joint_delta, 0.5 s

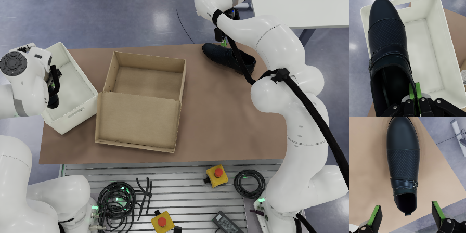R joints 12 42 10 -56 -17 81 -29, 659 -251 162, -21 -27 -94, 79 -62 0, 88. L joints 13 -42 -7 -154 2 136 -22, 423 469 228, 36 14 -92, 50 -86 6, 7. Camera -146 3 1177, 40 0 -92, -3 -100 -1

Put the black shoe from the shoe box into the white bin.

R467450496285506661531500 L505590497408506677500494
